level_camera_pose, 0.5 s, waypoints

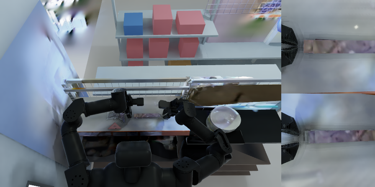R 156 1137 569, -34 93 14, 4 -14 99, 18. L -94 1134 566, 14 99 0, 0 0 -100, 4. Camera 1154, -1 83 56, 100 2 0
R539784392466593514504486599018 L476783391514599500500500400004

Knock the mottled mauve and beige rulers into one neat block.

R537783391482593533501467594005 L477785391514599500500500400004
